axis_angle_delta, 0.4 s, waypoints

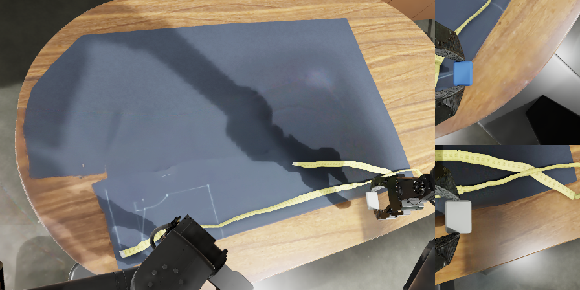R 220 -524 63, 2 -20 -98, -100 7 -4, 49. L 124 33 59, -10 -9 -99, -69 73 0, 37. Camera 146 195 848, 27 -32 -91, -10 -95 31

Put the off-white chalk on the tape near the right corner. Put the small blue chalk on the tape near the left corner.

right position: 4.3 -10.1 -0.3; rotation: -0.23 0.00 0.97 13.6; gripper: 3.8
left position: 1.2 5.2 -0.3; rotation: -0.01 0.01 1.00 21.6; gripper: 2.6
